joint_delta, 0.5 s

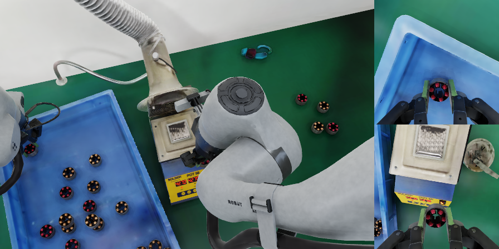R joints 14 1 10 -139 -2 151 16, 490 -92 173, 18 6 -98, 20 -98 -3, 34. L joints 10 45 -7 -93 18 146 -44, 725 370 31, 15 10 -98, 61 -79 1, 34. Camera 184 39 893, 49 -14 -86, -28 -96 0

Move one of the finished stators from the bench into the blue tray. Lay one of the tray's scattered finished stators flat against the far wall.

R600592578579387488674466 L497530504536495484493466
